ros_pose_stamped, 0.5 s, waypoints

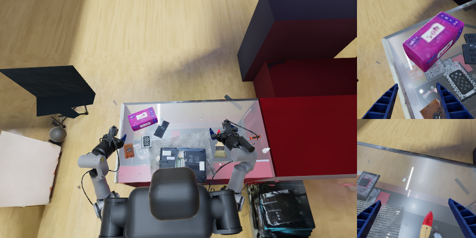R 437 -313 173, 77 23 -59, 28 -96 -1, 102. L 428 301 178, 71 -26 -65, -41 -91 -8, 57. Camera 44 -45 1287, 38 -2 -92, -6 -100 -1
right_pose: {position: {x: 0.4368, y: -0.3125, z: 0.1734}, orientation: {x: -0.884, y: -0.123, z: -0.446, w: 0.068}}
right_gripper: {position: 0.1022}
left_pose: {position: {x: 0.4282, y: 0.3009, z: 0.1783}, orientation: {x: 0.885, y: -0.206, z: 0.415, w: 0.052}}
left_gripper: {position: 0.0574}

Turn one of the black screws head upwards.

left_pose: {position: {x: 0.3656, y: 0.2608, z: 0.1672}, orientation: {x: 0.869, y: -0.439, z: 0.226, w: 0.026}}
left_gripper: {position: 0.0107}
